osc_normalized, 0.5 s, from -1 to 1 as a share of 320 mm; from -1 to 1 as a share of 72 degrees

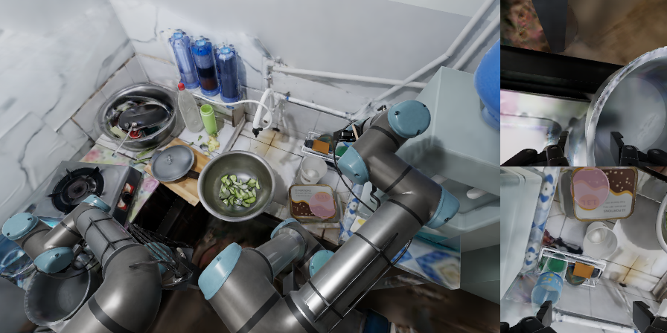R 370 -350 426, 47 -1 -88, 1 100 0, 88. L -1 611 111, -14 4 -99, -97 21 15, 50. Camera -114 -50 1077, 49 3 -87, 6 -100 -1

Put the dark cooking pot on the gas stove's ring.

[0.000, 0.000, 0.000, 0.000, 0.000, 0.000, -1.00, 0.000, 0.001, 0.002, -0.002, -0.001, 0.001, 1.00]
